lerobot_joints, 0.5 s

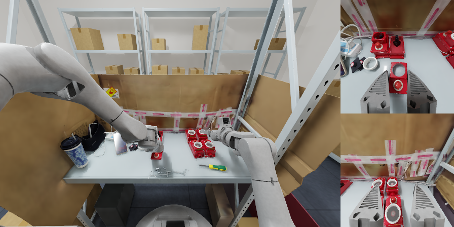R joints -71 -2 2 -130 2 -69 2, 500 -249 146, 87 0 -50, 0 -100 0, 119. L joints -38 22 151 -113 -150 -25 38, 446 116 32, 57 0 -82, 0 -100 0, 68. Base. Camera -117 26 618, 88 0 -48, 0 -100 0
{"right_j1.pos": -70.8, "right_j2.pos": -1.9, "right_j3.pos": 2.5, "right_j4.pos": -130.0, "right_j5.pos": 1.6, "right_j6.pos": -69.0, "right_j7.pos": 1.6, "right_grip.pos": 99, "left_j1.pos": -38.3, "left_j2.pos": 21.8, "left_j3.pos": 150.6, "left_j4.pos": -113.4, "left_j5.pos": -150.1, "left_j6.pos": -25.0, "left_j7.pos": 38.5, "left_grip.pos": 57, "forward.pos": 0.0, "left.pos": 0.0, "turn_left.pos": 0.0}

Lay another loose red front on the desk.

{"right_j1.pos": -70.8, "right_j2.pos": -1.9, "right_j3.pos": 2.5, "right_j4.pos": -130.0, "right_j5.pos": 1.6, "right_j6.pos": -69.0, "right_j7.pos": 1.6, "right_grip.pos": 99, "left_j1.pos": -41.3, "left_j2.pos": 23.0, "left_j3.pos": 150.3, "left_j4.pos": -115.5, "left_j5.pos": -150.8, "left_j6.pos": -23.2, "left_j7.pos": 38.8, "left_grip.pos": 57, "forward.pos": -0.3, "left.pos": 0.2, "turn_left.pos": 0.0}
